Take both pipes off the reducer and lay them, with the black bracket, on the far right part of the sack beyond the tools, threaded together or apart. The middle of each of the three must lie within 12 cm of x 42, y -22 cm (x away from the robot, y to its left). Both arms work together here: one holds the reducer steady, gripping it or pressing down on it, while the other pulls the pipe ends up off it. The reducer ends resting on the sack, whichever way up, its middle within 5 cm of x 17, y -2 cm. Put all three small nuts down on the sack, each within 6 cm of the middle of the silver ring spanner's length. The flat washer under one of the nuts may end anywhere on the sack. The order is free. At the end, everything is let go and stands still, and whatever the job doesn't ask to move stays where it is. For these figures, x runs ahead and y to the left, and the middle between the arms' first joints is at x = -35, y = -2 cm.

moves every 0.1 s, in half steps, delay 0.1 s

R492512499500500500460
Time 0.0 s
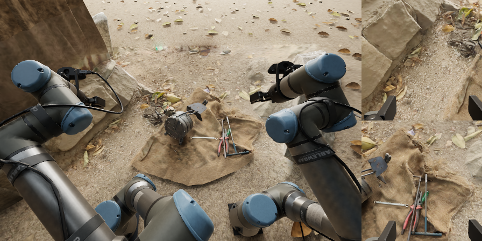C552 R584632380495587550600502507088 L405631372495587549600501507088

R482524497498500500460
R461554492498500500460
R443576490496500499460
R425602485496500499461
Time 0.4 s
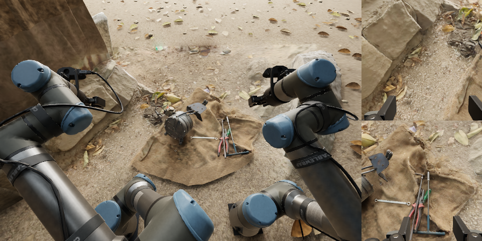C552 R580638379495587549600502507052 L405631372495587549600501507088

R421608486494502499470
R417612484494502499481
R419612486494502499500
R417612484494500499500
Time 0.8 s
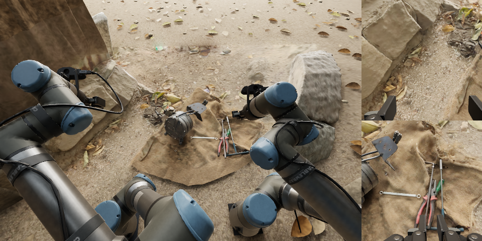C552 R565658377496589545600502506017 L405631372495587549600501507088

R419612484
R417612484494500499500
R419614486494502499500
R417614486492502497500
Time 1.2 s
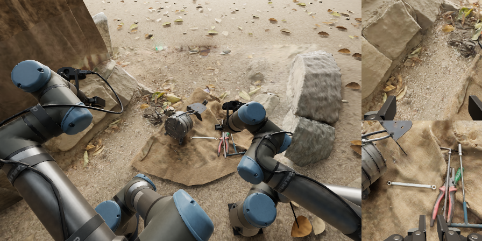C552 R550678374496591542600502506017 L405631372495587549600501507088

R417614484
R417614484494500497500
R419614484
R419614486494500499500
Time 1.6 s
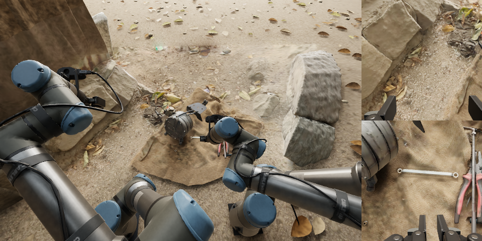C552 R535699371497592539600500506017 L405631372495587549600501507088

R417614484494500499500
R423608485492502499500
R427602485494502499500
R449574491
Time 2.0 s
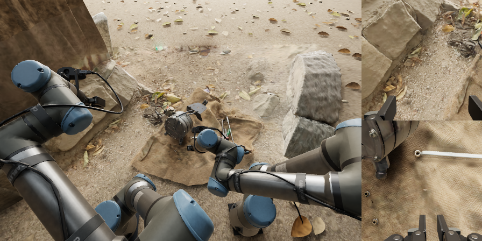C552 R519721368498594535600500505017 L405631372495587549600501507088

R465550493
R486520496
R494510497
hold
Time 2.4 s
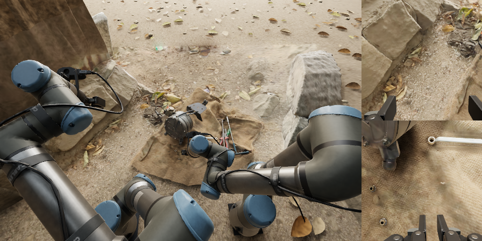C552 R515727367498594535600500505017 L405631372495587549600501507088

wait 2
R484502502498498502500
R468506499
R429514500499496508500
R401520498501496510500
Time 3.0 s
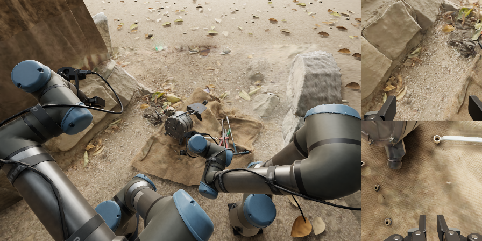C552 R510729367497594534600502506017 L405631372495587549600501507088

R407524499501496510500
R432524498499498506500
R468524499
R482522499
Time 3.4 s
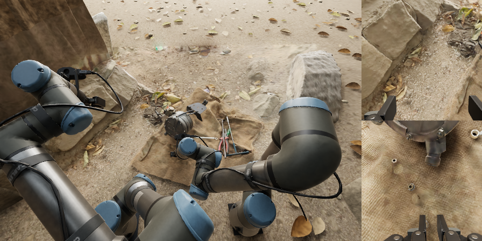C552 R496733367491594534599506508017 L405631372495587549600501507088

R496514499
R498508500
hold
hold
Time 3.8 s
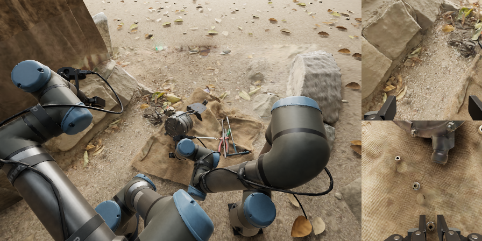C552 R496735367491594534599507508017 L405631372495587549600501507088

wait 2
R498500500501502496500
R498502500499504490500
R498504500500506484500
R500504500500504486500
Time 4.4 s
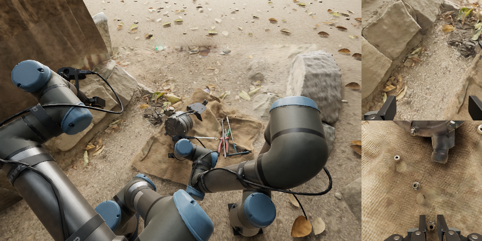C552 R496735367497594534600501506017 L405631372495587549600501507088

R500504500501502494500
hold
hold
R502504498
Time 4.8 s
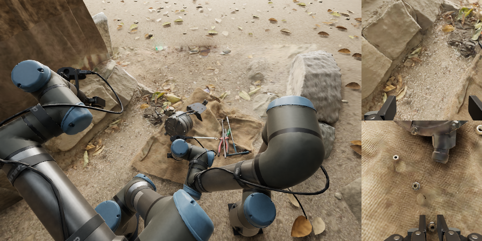C552 R495736367499594534600499505017 L405631372495587549600501507088

R502504498
R502504498
R500502500
hold
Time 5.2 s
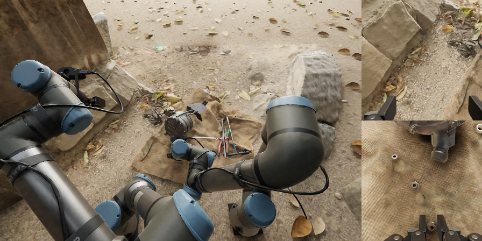C552 R495736367500594534600499505017 L405631372495587549600501507088

hold
hold
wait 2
R500500500500500498489
R500500500500500498489
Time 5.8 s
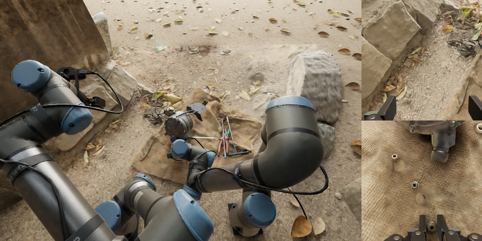C552 R495736367500594534600499505017 L405631372495587549600501507088

R500498500500500500489
R500496502
R500490500500500500493
R502486500500500500493
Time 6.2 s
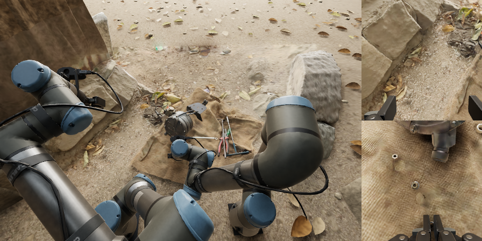C552 R495736367500594534600498505008 L405631372495587549600501507088

R498478500500500500493
R498476502
R498484500
R500492500
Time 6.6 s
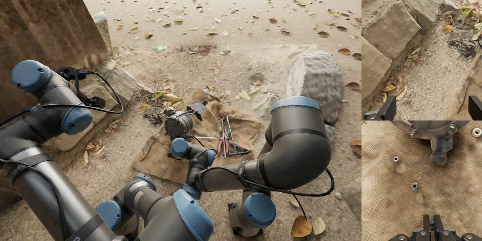C552 R496733367500594534600498505008 L405631372495587549600501507088

hold
hold
R509490505
R517480511
R555482536
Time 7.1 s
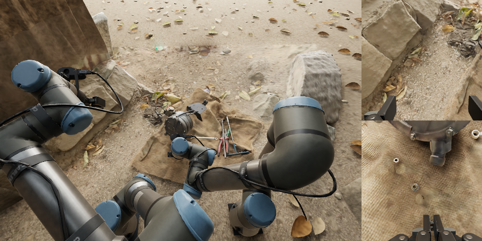C552 R497731367500594534600498505008 L405631372495587549600501507088

R587492555
R619500574
R623500574
R626500579500500502493
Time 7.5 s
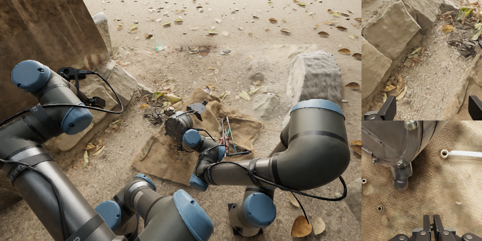C552 R512730377500594534600498505008 L405631372495587549600501507088

R626500579
R626502579
R624506575
R585528553
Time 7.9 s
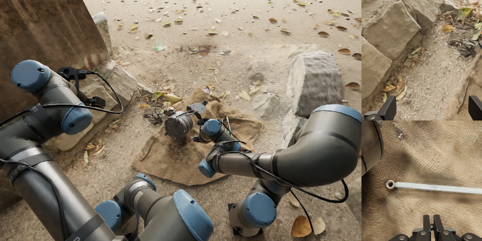C552 R535730392499594534600499505008 L405631372495587549600501507088

R546546531
R513546508
R508530501
R502514498
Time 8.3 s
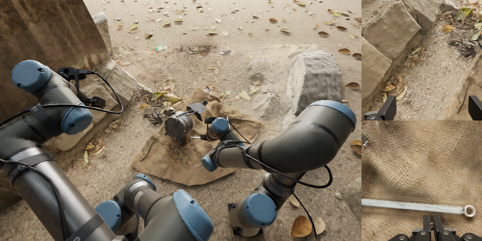C552 R543737397499594534600500505008 L405631372495587549600501507088

R500508498
hold
hold
hold
R502500498500500500514
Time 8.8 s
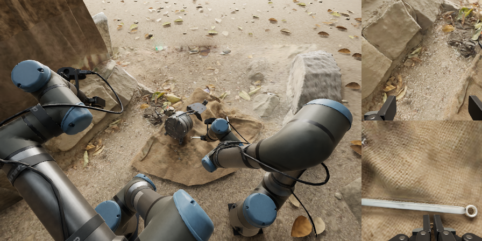C552 R543738397499594534600500505008 L405631372495587549600501507088

R502500500500500500509
R498484500500500500509
R494468499
R454460481
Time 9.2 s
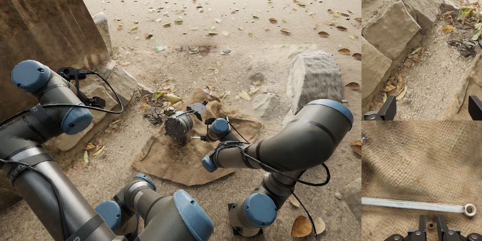C552 R544737397499594533600499505017 L405631372495587549600501507088

R420464464
R384472447
R377474444
R375480443
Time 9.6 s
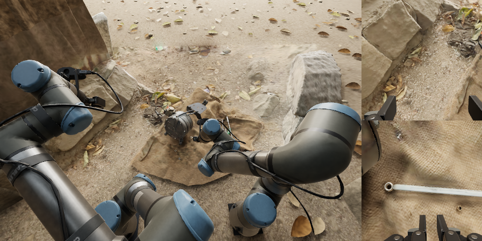C552 R529731390499594533600499505017 L405631372495587549600501507088

R382480448
R416486464
R443488475
R477494491
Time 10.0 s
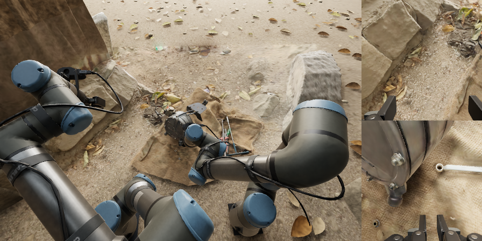C552 R510728381499594534600499505017 L405631372495587549600501507088

R486496496
hold
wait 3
R484502496
R469506489
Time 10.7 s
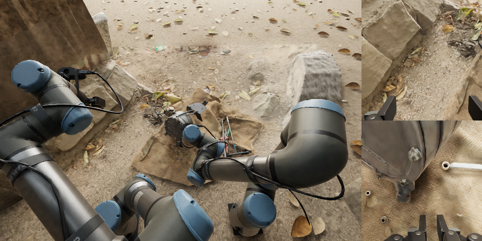C552 R508728380499594534600499505017 L405631372495587549600501507088

R431516490501502494500
R406524494501504492500
R410528507501502492500
R437528513501502494500
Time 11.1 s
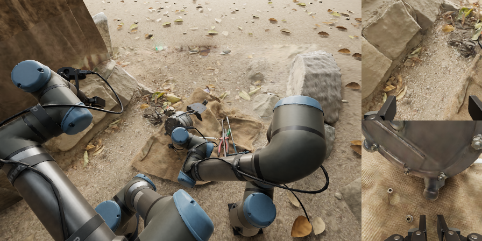C552 R493731379503594534600496503017 L405631372495587549600501507088

R470526512
R485526506
R498516502
R502508500
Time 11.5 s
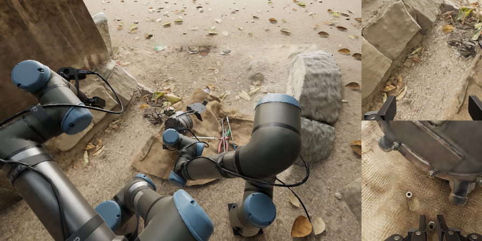C552 R489735380504594535600494503017 L405631372495587549600501507088

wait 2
R504502499
R504504499
R504504499
R502504500
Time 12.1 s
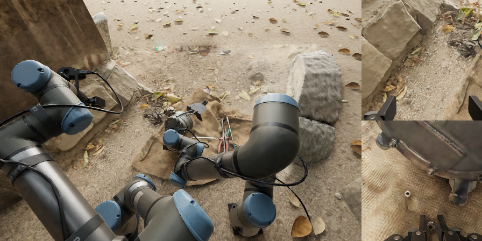C552 R489736380505594535600494503017 L405631372495587549600501507088

R502504500
R500504500
R500504500
R500504500
R502504500
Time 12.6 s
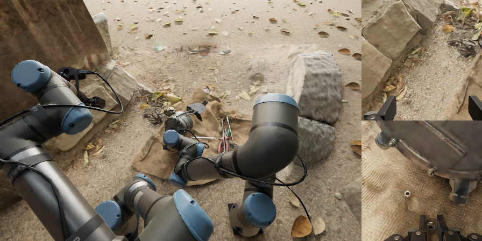C552 R490737380504594535600494503017 L405631372495587549600501507088

R502504500
R502504500
hold
R500500500
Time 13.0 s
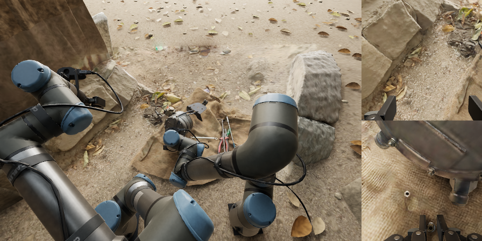C552 R490737380504594535600494503017 L405631372495587549600501507088

hold
R500498500
hold
R500498500500500500489
R500498500500500500489
R500496500500500500490
R500494500
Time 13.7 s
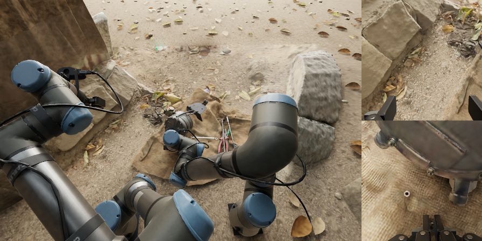C552 R490737380505594534600494503009 L405631372495587549600501507088

R498488500500500502492
R498484500500500502492
R498480500500500500492
R498478502
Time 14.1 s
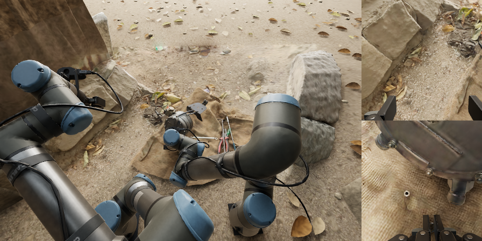C552 R490735380504594534600494503009 L405631372495587549600501507088

R498484502
R498492502
hold
hold
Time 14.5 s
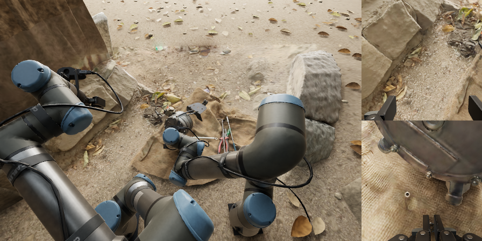C552 R490733380505594534600494503009 L405631372495587549600501507088

R507488497500498502492
R515476492500494502492
R559476482500482502492
R595482473500470502492
R626492498499462504492
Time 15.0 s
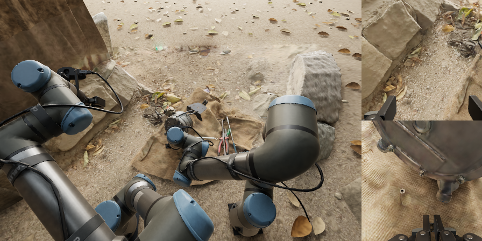C552 R496729379501594535599495510009 L405631372495587549600501507088

R629494529497458504492
R630502562497458504492
R625502571497458504492
R620508576499462504492
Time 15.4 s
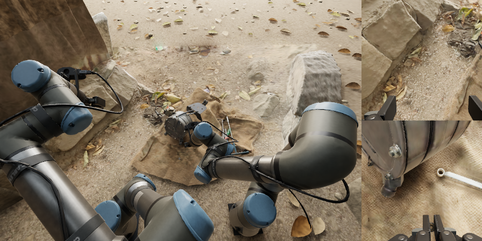C552 R519728385490594533594498535009 L405631372495587549600501507088

R618512576497462504492
R577532554498474502492
R540548530498486502492
R507548505
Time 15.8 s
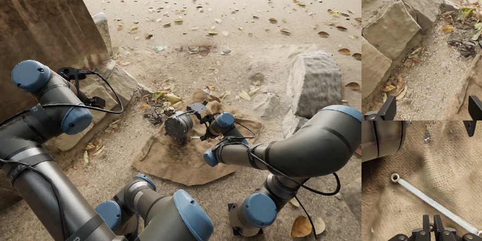C552 R536731397482594529584500554009 L405631372495587549600501507088

R508534499
R503516496
R503508496
hold
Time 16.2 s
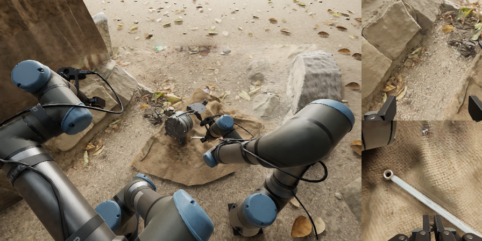C552 R537736397481594529584500554009 L405631372495587549600501507088

R500502498
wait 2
R500502498500500500514
R500500498500500500508
R498484498500502500508
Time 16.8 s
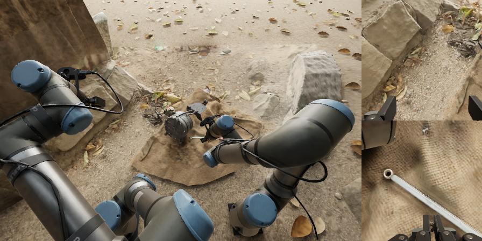C552 R537737397481594528584500554013 L405631372495587549600501507088

R494468497500504498500
R465462479506530499500
R435470462510554499500
R411482445512578500500
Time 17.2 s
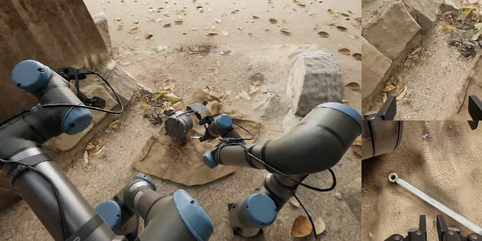C552 R534732395485594532589499545017 L405631372495587549600501507088

R405486442510584499500
R403490443512588498500
R400488449512586500500
R399490457512586498500
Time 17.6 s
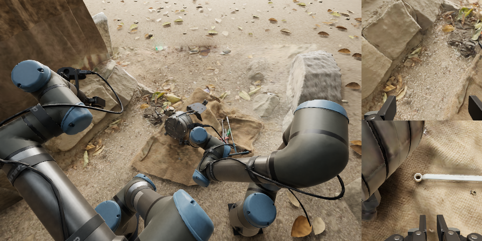C552 R517730384506591541600496493017 L405631372495587549600501507088

R399492459512586500500
R404494466512582498500
R410494469512576500500
R434498478508556499500
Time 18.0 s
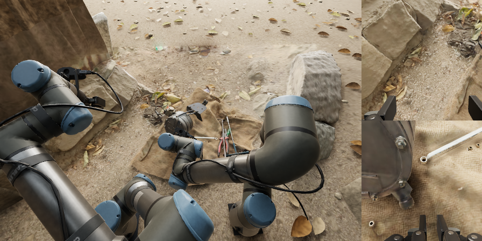C552 R499728377529588538582498443017 L405631372495587549600501507088

R454498485506538501500
R481500493502516500500
R490500497500506500500
hold
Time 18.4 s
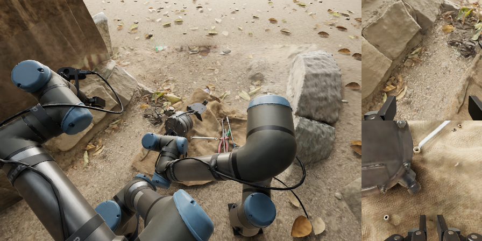C552 R492728374537587534567500426017 L405631372495587549600501507088

hold
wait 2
R492502511
R487506518
R472514542498502498500
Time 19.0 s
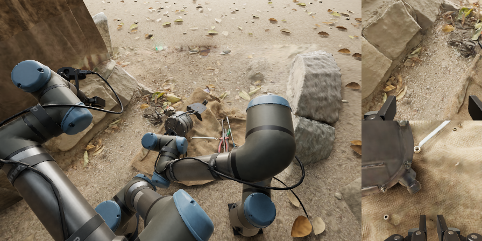C552 R491728376537587533567500426017 L405631372495587549600501507088

R461520559
R457522571498502498500
R462522563498502498500
R477522545
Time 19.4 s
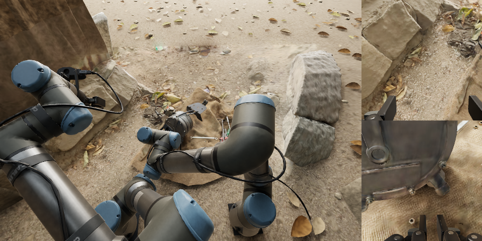C552 R485732385538587532567498425017 L405631372495587549600501507088

R490522529
R502520512
R503516508
R503510505
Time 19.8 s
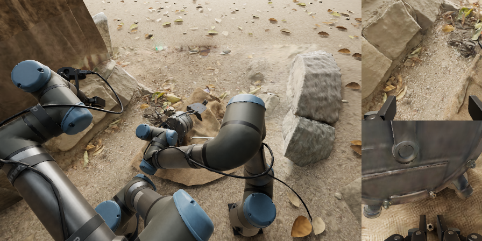C552 R482735390539587531566497425017 L405631372495587549600501507088

R504506503
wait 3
R502502500
R502504500
R500506500
R500506500
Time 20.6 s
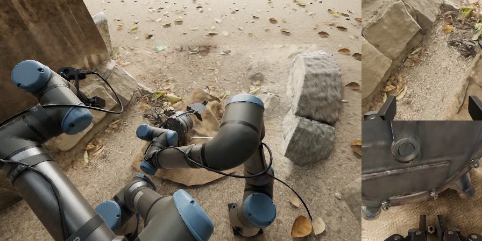C552 R483736391539586531566497425017 L405631372495587549600501507088

hold
R500502498
R500502498
R500504500
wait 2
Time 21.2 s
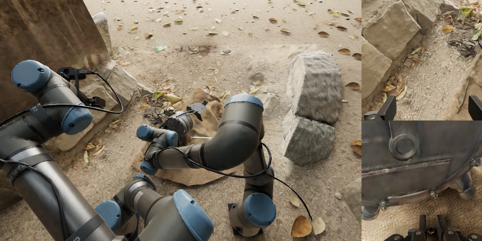C552 R483737391539586531566497425017 L405631372495587549600501507088

R500500500
R500502500
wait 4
R500500498498500500489
R500500498498500500489
